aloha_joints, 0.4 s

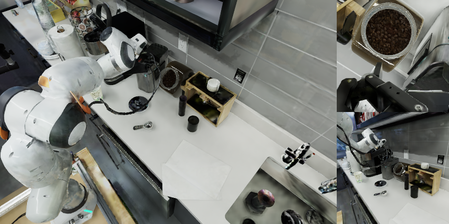R joints -36 11 64 -111 -46 144 17, 657 258 251, 59 -2 -80, -49 78 -38, 88. Camera 201 -421 956, 37 45 -81, 77 -64 0
[-0.629, 0.190, 1.109, -1.942, -0.810, 2.510, 0.289, 1.00]

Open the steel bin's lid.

[-0.451, 0.154, 1.055, -1.959, -1.117, 2.443, 0.589, 1.00]
